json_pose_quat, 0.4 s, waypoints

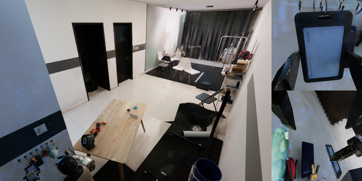R 346 -40 168, 66 73 20, -75 61 26, 80. L 423 133 213, 95 -26 19, -28 -96 5, 68. Camera -707 241 1369, 44 -76 -47, -86 -50 0
{"right": {"position": [0.346, -0.040, 0.168], "rotation": [0.661, -0.178, 0.606, 0.405], "gripper": 0.080}, "left": {"position": [0.423, 0.133, 0.213], "rotation": [0.126, 0.634, -0.069, 0.760], "gripper": 0.068}}

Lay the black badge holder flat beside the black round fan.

{"right": {"position": [0.313, -0.055, 0.175], "rotation": [0.512, -0.166, 0.626, 0.565]}, "left": {"position": [0.390, 0.090, 0.210], "rotation": [0.363, 0.618, -0.074, 0.693], "gripper": 0.026}}
